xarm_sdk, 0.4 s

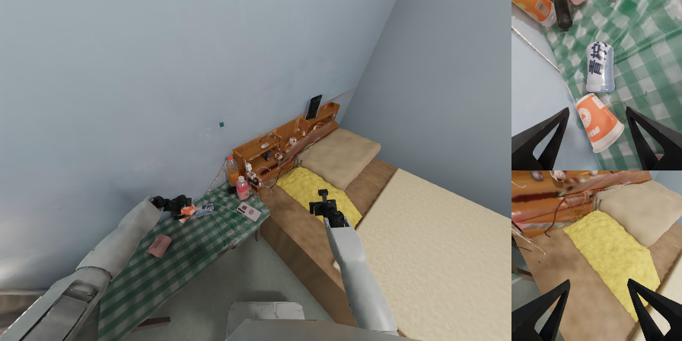R 596 -299 185, 78 -8 -62, 2 -99 16, 89. L 592 483 121, 35 -35 -87, -93 -23 -28, 89. Base. Camera 158 60 915, 69 1 -72, 1 -100 0
right.set_servo_cartesian([596.0, -298.5, 185.4, 165.3, -50.3, 12.8])
right.set_gripper_position(843)
left.set_servo_cartesian([592.2, 482.5, 121.0, -162.0, -23.9, -83.9])
left.set_gripper_position(840)
base.move(0.0, 0.0, 0.0)

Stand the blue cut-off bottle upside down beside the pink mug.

right.set_servo_cartesian([596.2, -298.5, 185.6, 165.3, -50.3, 12.8])
left.set_servo_cartesian([596.3, 455.7, 78.6, -162.8, -24.1, -83.3])
base.move(-0.1, -0.1, 0.0)
